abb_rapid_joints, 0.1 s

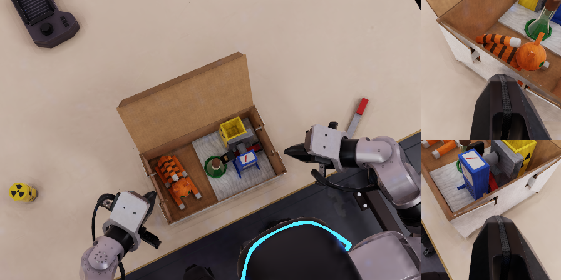R joints 7 -43 -19 -42 20 47 58, 213 -137 73, 45 69 -57, 83 -55 -1, 0. L joints 0 68 0 -31 -47 31 -29, 243 132 66, 48 -66 -58, -80 -59 1, 0. Camera 123 67 918, 20 -9 -98, -41 -91 0
T_ROB_R: MoveAbsJ [7.0,-43.0,-19.2,-42.3,20.5,47.4,58.0], vmax, fine, tool0;
T_ROB_R: g_MoveTo 0.0;
T_ROB_L: MoveAbsJ [-0.5,67.6,-0.1,-30.8,-47.0,31.3,-28.7], vmax, fine, tool0;
T_ROB_L: g_MoveTo 0.0;

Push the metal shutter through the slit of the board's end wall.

T_ROB_R: MoveAbsJ [7.9,-44.1,-22.7,-39.8,21.0,45.7,60.4], vmax, fine, tool0;
